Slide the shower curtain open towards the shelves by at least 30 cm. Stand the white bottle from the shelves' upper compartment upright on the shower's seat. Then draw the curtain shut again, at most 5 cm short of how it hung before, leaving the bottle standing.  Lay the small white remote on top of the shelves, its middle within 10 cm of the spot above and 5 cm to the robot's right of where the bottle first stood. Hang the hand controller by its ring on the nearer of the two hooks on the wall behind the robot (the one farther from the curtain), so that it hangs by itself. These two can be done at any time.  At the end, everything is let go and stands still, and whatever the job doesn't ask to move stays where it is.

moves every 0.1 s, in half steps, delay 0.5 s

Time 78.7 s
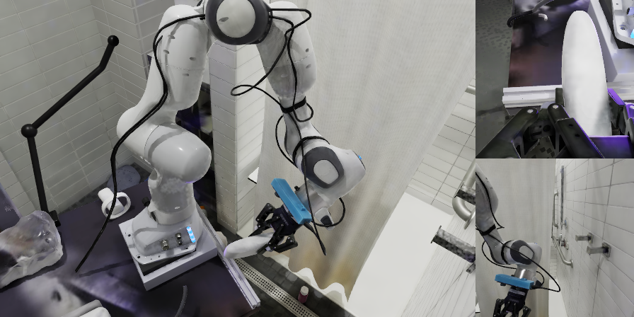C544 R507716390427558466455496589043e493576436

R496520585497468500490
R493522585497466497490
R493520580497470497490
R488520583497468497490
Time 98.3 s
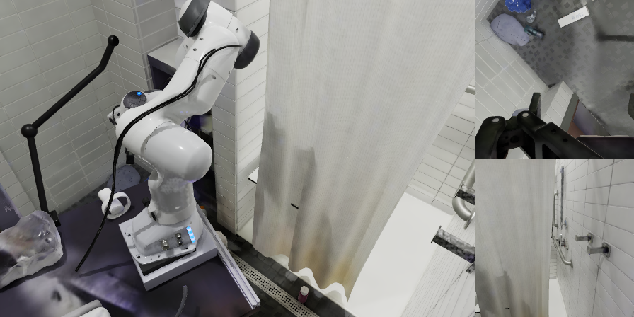C544 R391747510472592528509532406084e484609478

R485464400484534499500
R491468414487526499500
R492466407486528498500
R494462401484534497500
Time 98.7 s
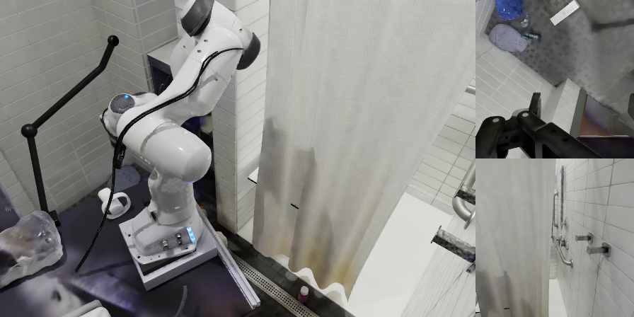C544 R385744501474592528491526404084e485608477

R499468414487526496500
R502464408487528494500
R507462402485532492500
R511468416488526492500
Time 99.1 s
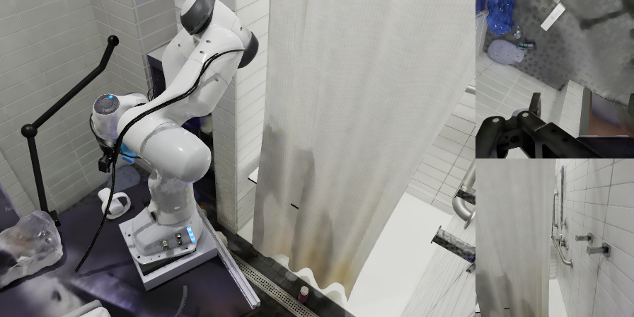C544 R381740491478594526474520405084e484607477

R515464411488528489500
R520462405487530488500
R522468421489524488500
R525468421489524488500
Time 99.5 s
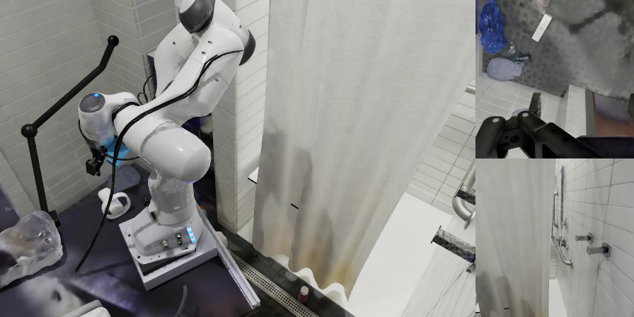C544 R378736481483596521458512410084e483605476

R530472425491524486500
R531472426491522486500e481448473
R531480442495514488500e483450474
R531482450497512489500
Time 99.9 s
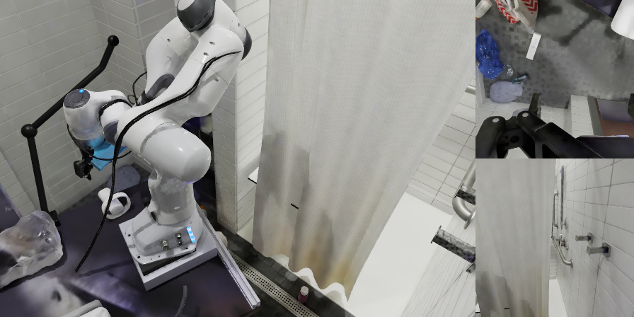C544 R377731471490598514444506418084e482603476

R532486456498510490500
R530486457498510490500
R530488460498508490500
R531490463500506492500
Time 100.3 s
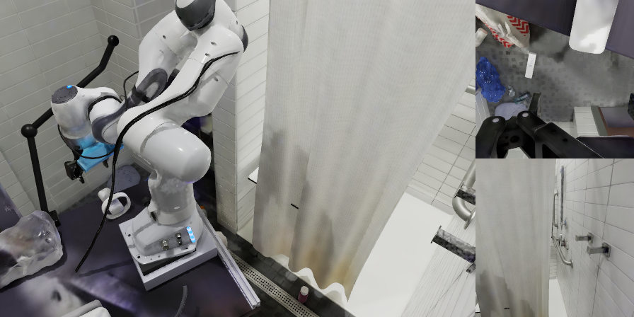C544 R377727462495600507433502426084e480601475

R529492464500506492500
R529492467500506492500
R529492467500506492500
R528494472501502493500
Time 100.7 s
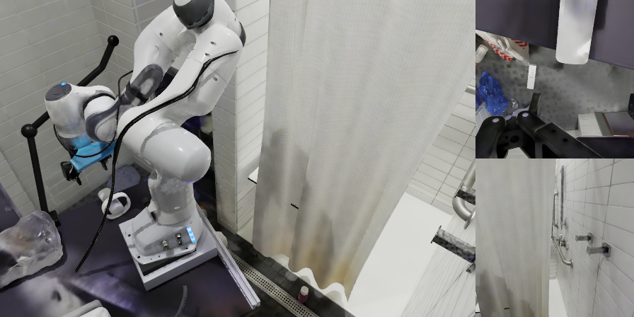C544 R378724457499600503428502431084e479599474

R527496476503500494500
R526498480504498496500
R526500483504498496500
R525500484504496496500
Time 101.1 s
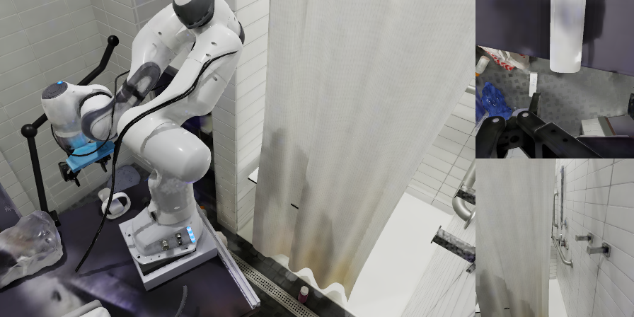C544 R379723454502600500424501434084e479599474

R525500484504496496500
R522500487504498496500
R517500493
R510500498
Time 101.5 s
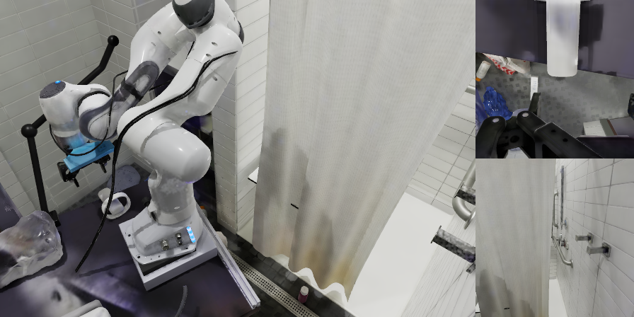C544 R379722453503600499423502436084e479598474

hold
R496500502
R493500499
R491500498
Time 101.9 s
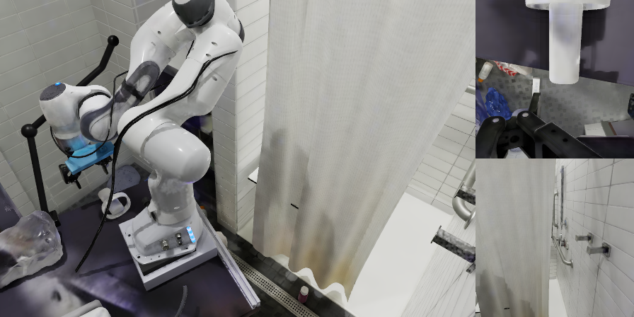C544 R381722451504600500424504435084e479597473

R491500498
R493500499
R494500500
R496500502
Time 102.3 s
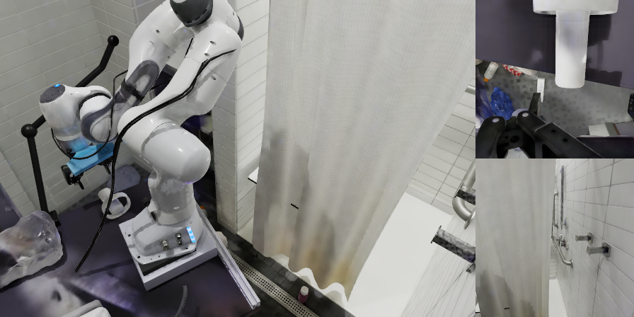C544 R383722451506600502424506435084e478595471

R497502500
hold
hold
hold
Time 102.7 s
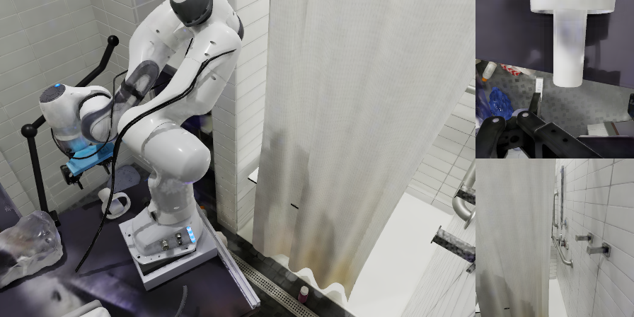C544 R382722451505600502424505435084e478595471

R510522498497500503485
R522542496495500506485
R529558494496498507487
R532564491496496507500
R522546487497496506500
R512540484
R505536483
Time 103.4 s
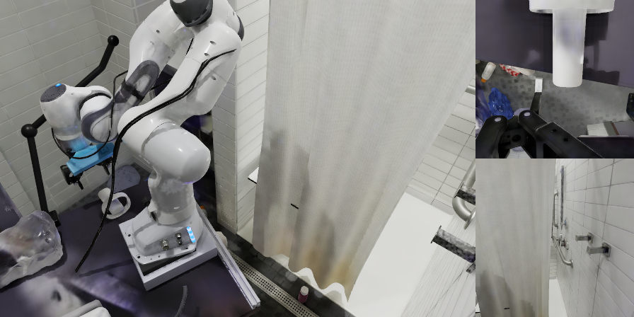C544 R383723451505600501423504436077e479595471

R502538483
R498530485
R495526488e481514518
R492522491e481514515
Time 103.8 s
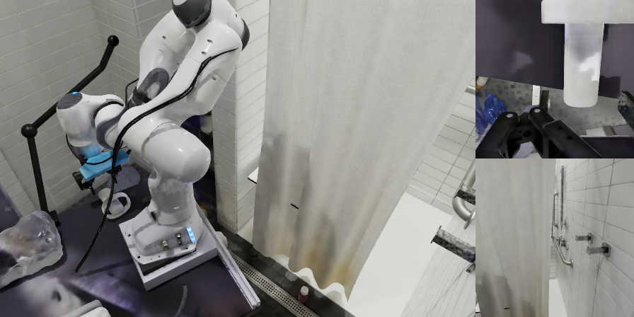C544 R388731451503600498423501436069e480598473

R493524493
R494524495
R494526495
R494524495
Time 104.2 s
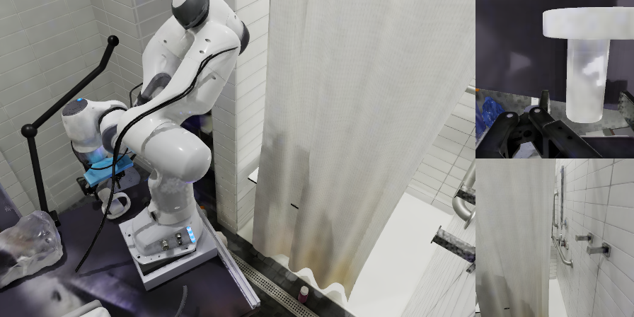C544 R389735449502600497423500436069e480600475

R491520495
R490514496
R489510498502498504460
R489508498503498503460
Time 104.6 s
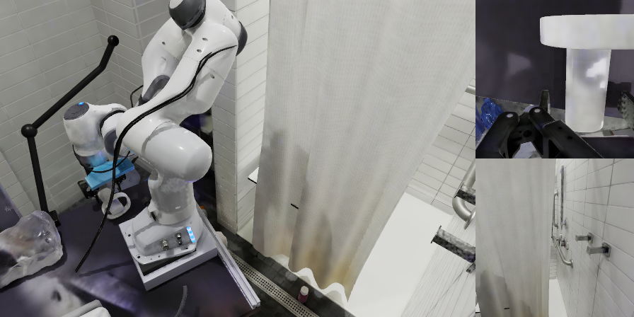C544 R390738449502600497423500436069e478601476

R489506498503498503460
R490506496503496503460
R493506496503496503460
R496506499501498501460
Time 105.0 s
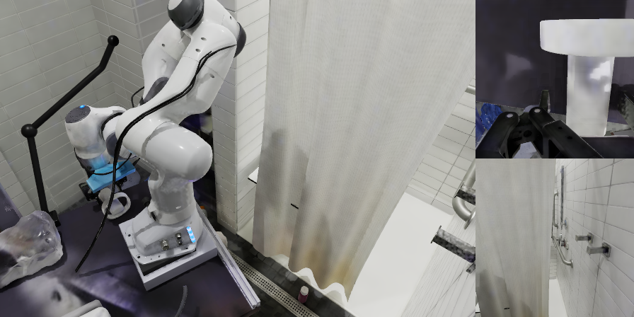C544 R390740448502600497423500436068e477602477

R499506499500500500460
R500506497500500500460
R500506497
R500506497
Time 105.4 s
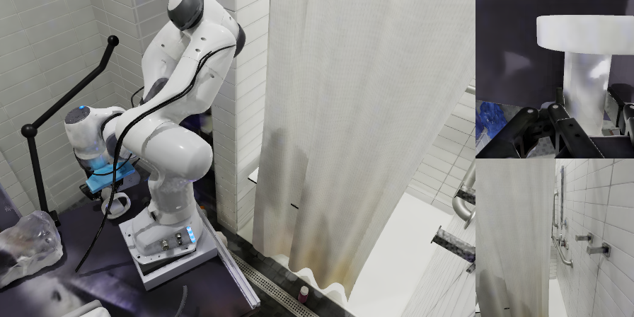C544 R389740448501600498424500435042e477603477

R500506497
R500506497
R501506499
R501506499
R501506499
R501506499
R501506499
R501506499
R501506499
R501506499
R501506499
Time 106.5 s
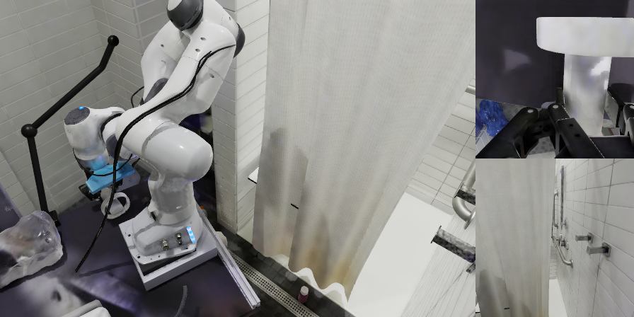C544 R389740448501600499424500435042e477602477

R501506499
R501506499
R501506499
R501506499
R491462510
R483420522500498500490
R492418551503492505490
R516432578509486505490
R545460597512482505490e563444427
R546476568506486503490
R556484561506488503490
R563488559506486503490
R574490564507486501490
R565492550507488501490
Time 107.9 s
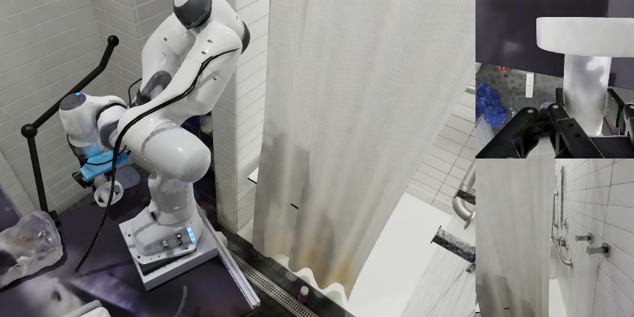C544 R384731456496600501425498433042e482599473

R575494548506490500490
R580496545503490500490
R588496552501490499490
R574496540501492499490e518460441
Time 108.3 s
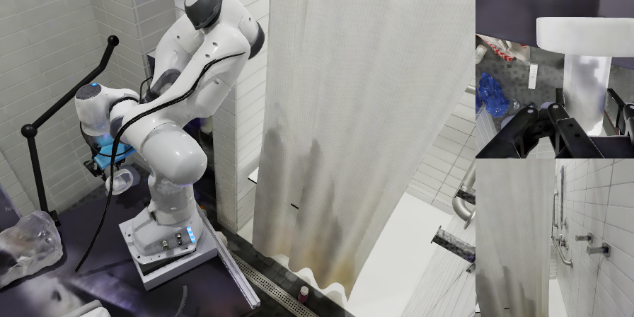C544 R390729466493600503428497431042e490597467

R580494537498494496490e511458440
R583494536498494493490
R594494541497494492490
R578494532497496492490
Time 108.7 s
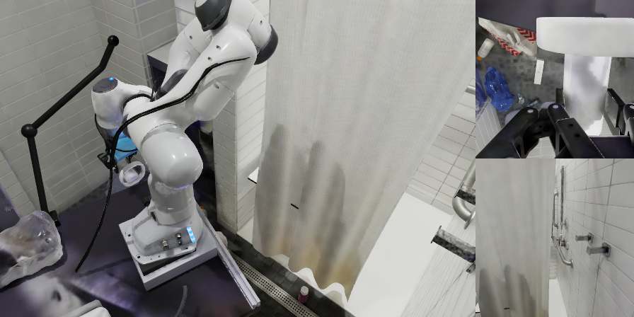C544 R398729475492600505430497429042e496595460

R584494529495496493490
R589496526494496495490
R598496529493494493490
R583496521494496495490e500468452
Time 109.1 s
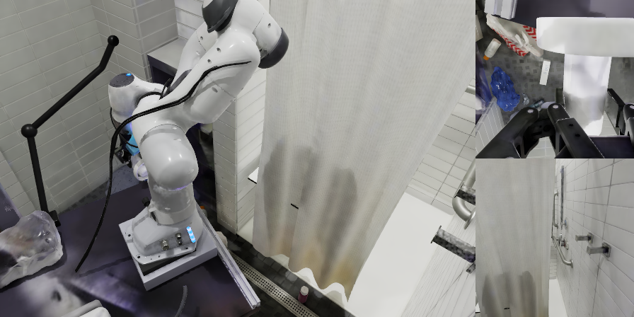C544 R408730481492600504431498428042e501593454

R586498515494496495490e499468451
R590500511494494495490
R601500510494494495490
R584498508496494496490
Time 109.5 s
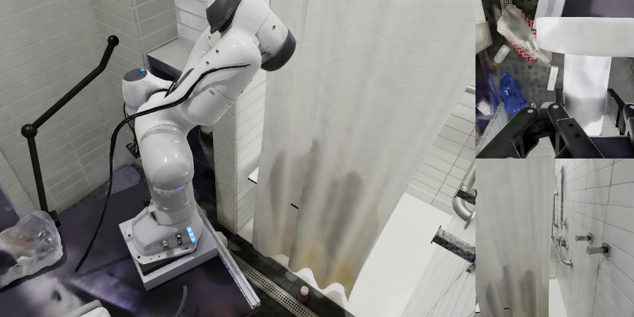C544 R419730487495600503431499428042e504591448

R588498504494494497490
R591498498494494497490
R602500494493494499490
R585498492494496497490
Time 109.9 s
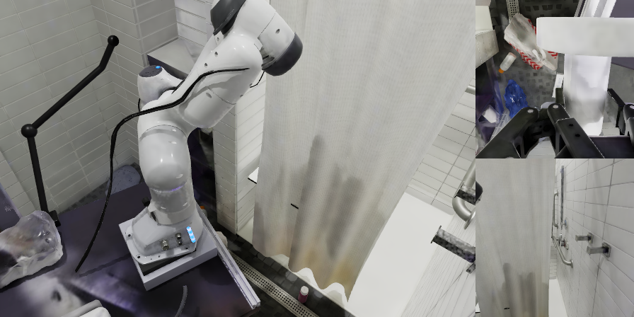C544 R430731490497600501431498427042e506590442

R587498489494496497490e490472451
R588496485494494497490
R598496483493494499490
R583496485496494499490
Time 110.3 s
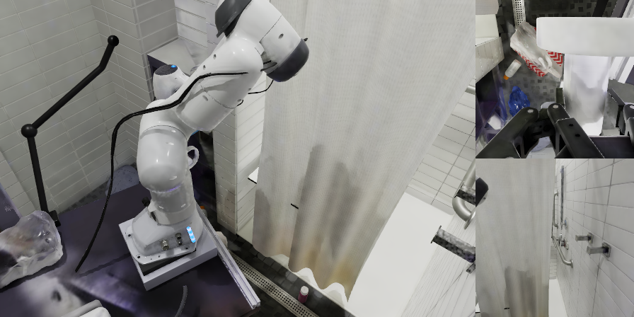C544 R442732492498600499432498426042e509589436

R585496480496494499490
R586494475497494500490
R596494471496494502490
R579494474496496502490
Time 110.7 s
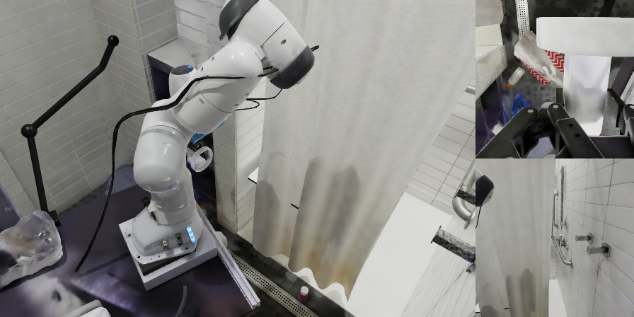C544 R454733492499600497433497426042e511589429

R580492470e478470453
R582492469
R591490464497494500490
R577490467497494500490
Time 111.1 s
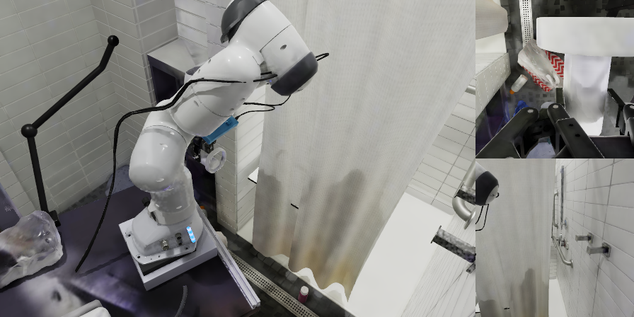C544 R466733490499600496434496425042e512588422

R577490462
R577488459
R587488454
R570488461
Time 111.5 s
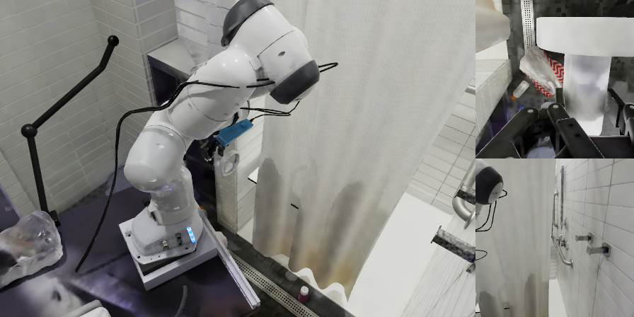C544 R478734487499600495434495425042e512587415

R573488458
R574486453
R582484447
R567484455
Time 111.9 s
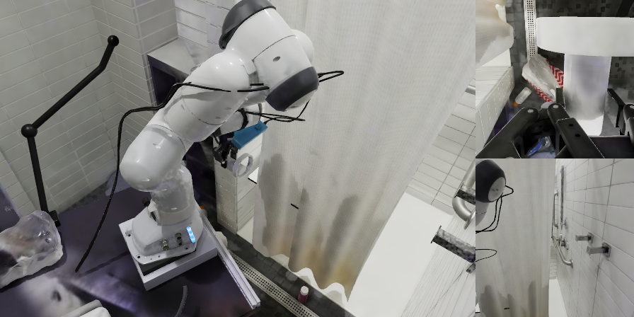C544 R489734483499600494435495425042e511586408

R568482451499494501490e459468474
R568482448499494501490
R576478442
R564480450
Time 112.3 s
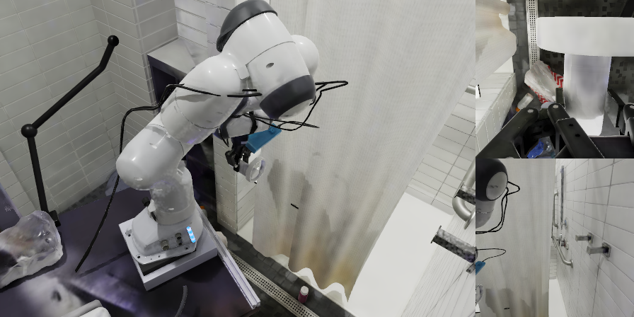C544 R500733478499600494435495424042e509585402

R564478447
R563476444
R570474439
R557474449
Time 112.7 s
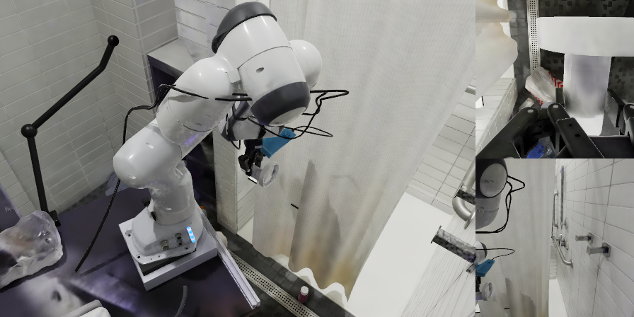C544 R510732472498600494435494424042e507584396

R556472446
R556470443
R564468434
R551472441e457472491
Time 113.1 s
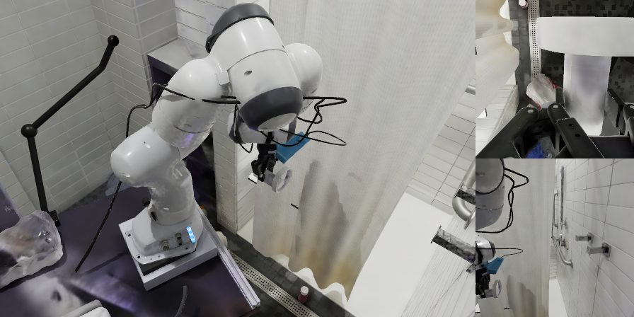C544 R521731465498600494435494424042e504582391

R549470436e454472491
R549468434494496500490
R557462427494496500490
R545468438494496500490
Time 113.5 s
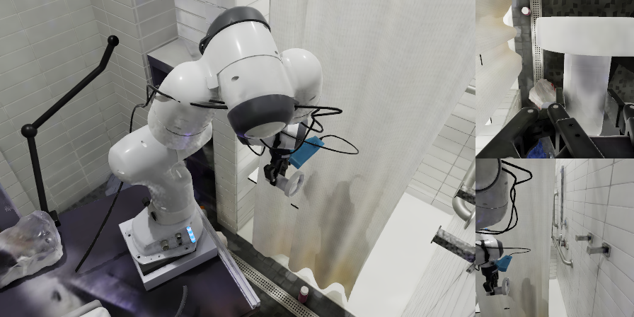C544 R530729459498600495435495424042e500582386

R545464435496496502490
R543462431496496502490
R550458424497496503490
R538464437497496503490
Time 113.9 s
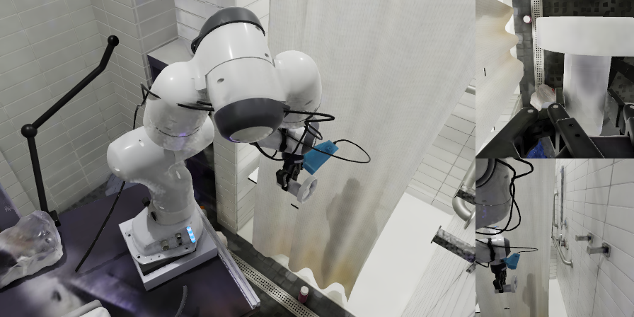C544 R539726451499600496435496424042e496580382

R536462436497496503490e459480495
R535458434496496504490e457480497
R538452427496496504490
R532458437496496504490
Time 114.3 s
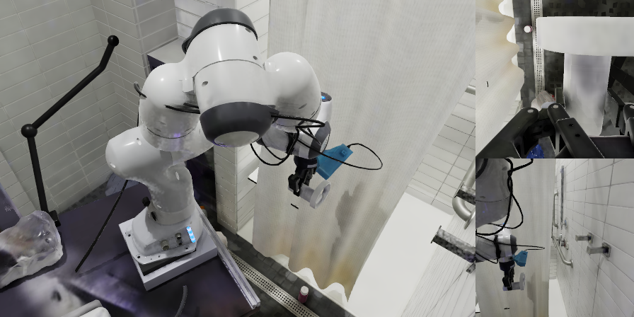C544 R547722442500600495435496424042e492579378

R529454435497496503490
R527452433497496503490
R530444428499496504490
R522454439499496504490
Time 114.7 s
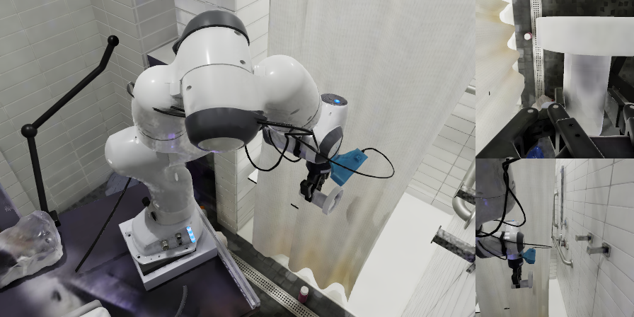C544 R554718434500600496434496425042e488579375

R527440428500496506490
R533426415500494506490
R537408399503494505490
R539396390506496505490
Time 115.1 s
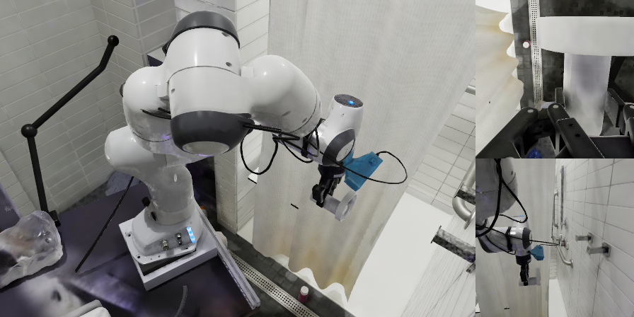C544 R560713424500600495434496425042e483578372

R532390392509496505490
R527386398510496504490e433504467
R519382404511494502490e432506468
R513378407513494501490
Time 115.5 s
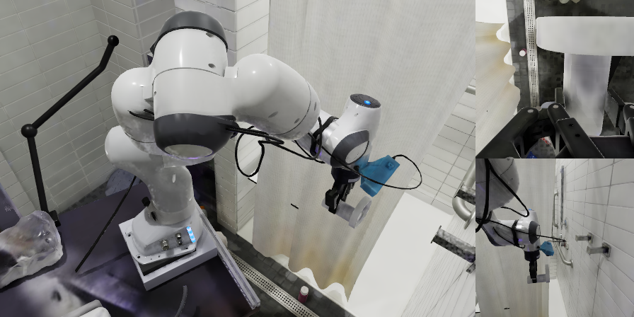C544 R566705412500600493434495425042e478577370

R506374409513492501490
R502372411513492501490
R497406444513492501490
R492440476511492502490
